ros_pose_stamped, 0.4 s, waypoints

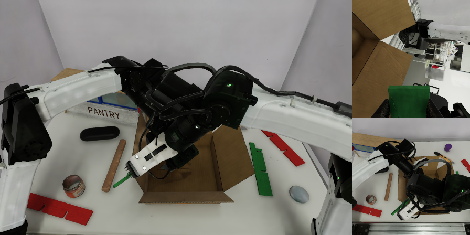R 136 24 266, 19 47 -86, -64 -61 -47, 51. L 216 -30 256, -51 -73 -46, -32 -34 89, 43. Camera -183 -18 678, 74 0 -67, 2 -100 2
right_pose: {position: {x: 0.1364, y: 0.0244, z: 0.2657}, orientation: {x: -0.898, y: 0.355, z: -0.001, w: 0.260}}
right_gripper: {position: 0.0505}
left_pose: {position: {x: 0.2157, y: -0.0301, z: 0.2556}, orientation: {x: 0.807, y: -0.282, z: -0.140, w: 0.500}}
left_gripper: {position: 0.0430}

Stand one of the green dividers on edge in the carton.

right_pose: {position: {x: 0.1371, y: 0.0238, z: 0.2668}, orientation: {x: -0.896, y: 0.359, z: -0.002, w: 0.261}}
right_gripper: {position: 0.0000}
left_pose: {position: {x: 0.2153, y: -0.0303, z: 0.2554}, orientation: {x: 0.807, y: -0.282, z: -0.140, w: 0.500}}
left_gripper: {position: 0.0324}
